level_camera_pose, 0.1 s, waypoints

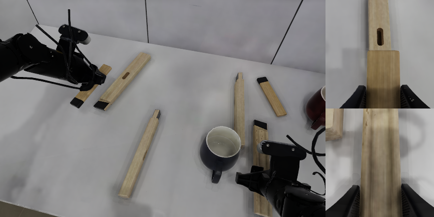R 232 598 216, 9 81 59, 99 1 -17, 34. L -169 519 445, 42 80 44, 84 -15 -53, 28. Camera 625, 0 83 55, 100 0 0
R558649304509581559599501483034 L458630361542580544584485447028

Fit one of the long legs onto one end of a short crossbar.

R559638304511579560598500482000 L465627352552576539574482436000
